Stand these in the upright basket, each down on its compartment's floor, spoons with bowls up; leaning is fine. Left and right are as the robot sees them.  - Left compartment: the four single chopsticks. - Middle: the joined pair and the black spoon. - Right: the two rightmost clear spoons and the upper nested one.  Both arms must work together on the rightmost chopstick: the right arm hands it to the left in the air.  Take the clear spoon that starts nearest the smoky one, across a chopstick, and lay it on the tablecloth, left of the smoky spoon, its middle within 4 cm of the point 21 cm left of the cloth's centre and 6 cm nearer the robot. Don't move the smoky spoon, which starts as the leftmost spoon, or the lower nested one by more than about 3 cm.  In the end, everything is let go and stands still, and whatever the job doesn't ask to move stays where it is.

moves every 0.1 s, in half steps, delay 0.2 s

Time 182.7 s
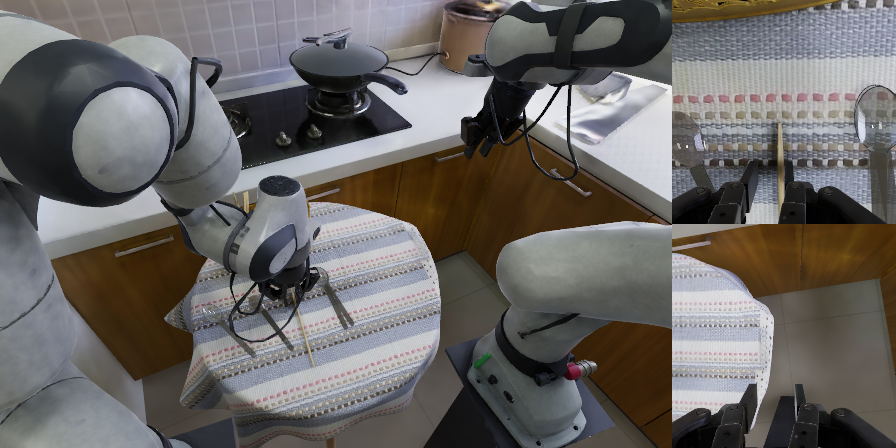C547 R574628419488599512595507531035e595537293 L473699370499600500595501530025e444538313

L511512517
L511510517
L511508517
L511508517
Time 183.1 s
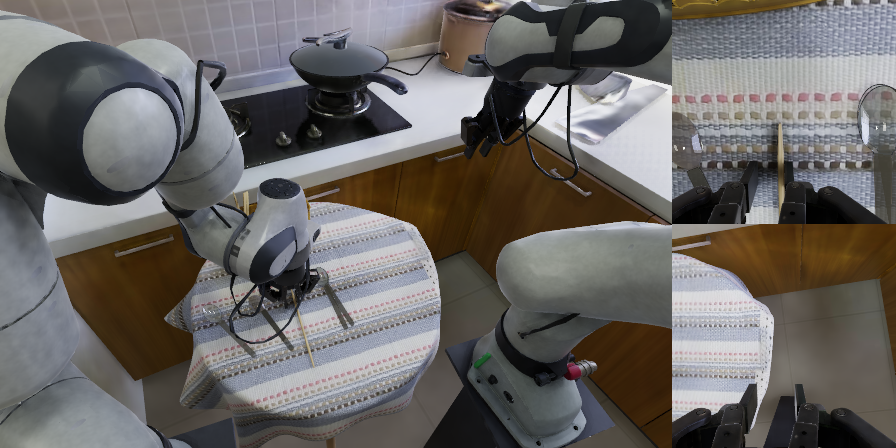C547 R574628419488599512595507531035e595537293 L473700370499600500595501530025e445538314

L511508515
L510508512
L509506510
L509506510
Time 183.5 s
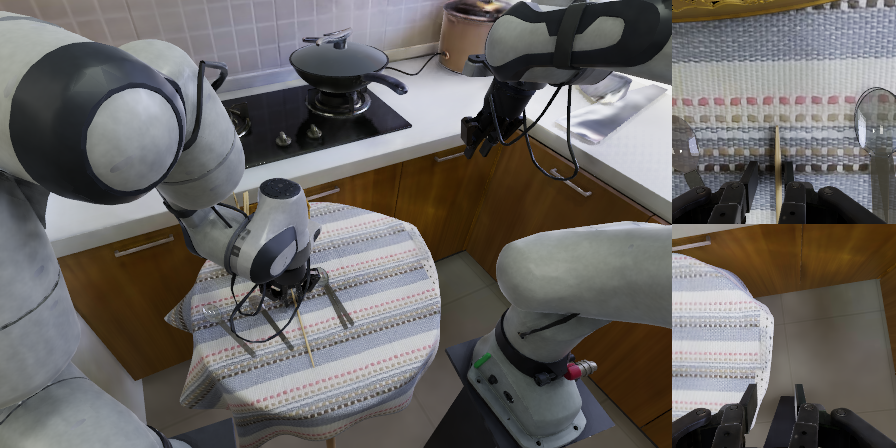C547 R574628419488599512595507531035e595537293 L473700370499600500595501530025e445539314

L507504509
L507504509
L507504509
L507504509
L507504509
L506506507
L505506504
L504504501
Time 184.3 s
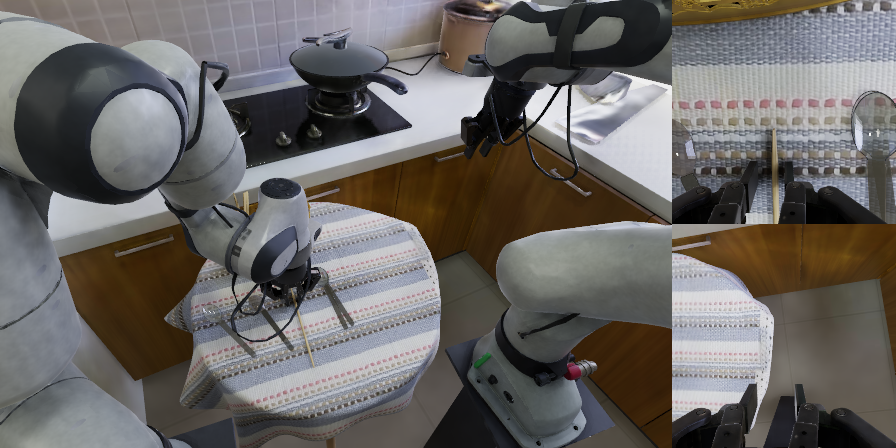C547 R574628419488599512595507531035e595537293 L474700371499600501595500530025e445539315

hold
hold
hold
hold
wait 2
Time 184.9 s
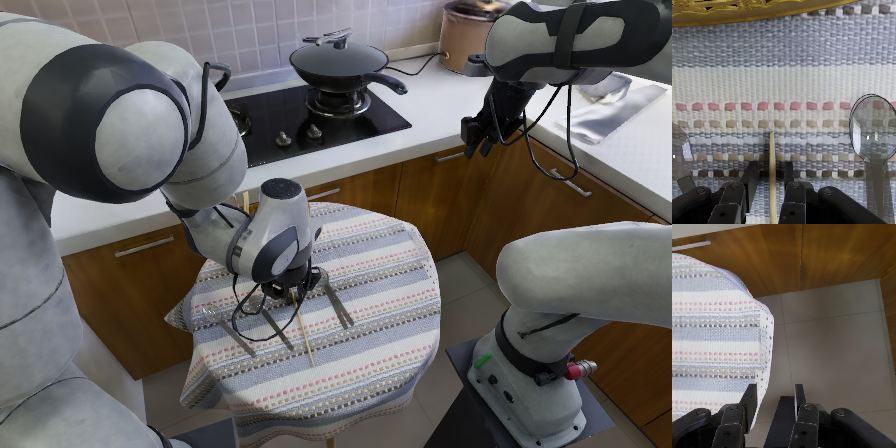C547 R574628419488599512595507531035e595537293 L474700372500600501595500531025e445539315

hold
hold
L501502498500502500474
L501502498500502500474
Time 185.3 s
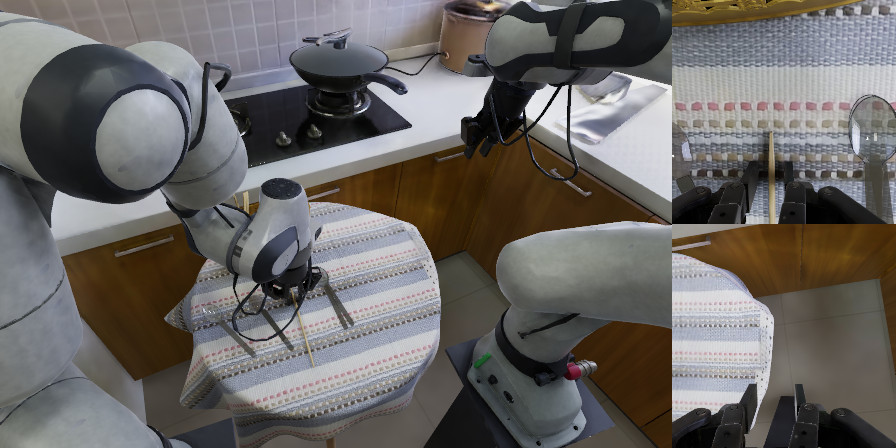C547 R574628419488599512595507531035e595537293 L474700372500600501595500531025e445539315

L501502498500502500476
L497502497500500500493
L497502497
L497502497
